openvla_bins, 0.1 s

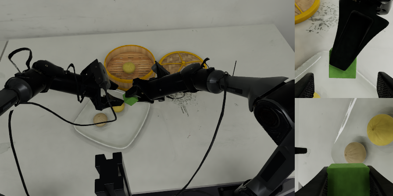R -49 -8 723, -81 22 55, 59 35 73, 31. L -96 -12 684, 75 20 63, 31 73 -60, 60. Camera 721, 0 -59 -81

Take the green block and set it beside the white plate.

128 128 128 128 129 128 0 131 129 131 129 128 128 153
